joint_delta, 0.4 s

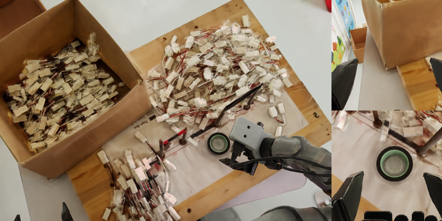R joints 26 -64 -48 -51 78 72 20, 179 -187 47, 47 40 -78, 57 -82 -7, 71. L joints 31 60 72 -51 -104 55 11, 231 216 147, 92 -23 -32, -24 -97 1, 82. Camera 107 19 873, 25 -14 -96, -48 -87 0

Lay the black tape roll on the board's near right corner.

R516479506469699479226499
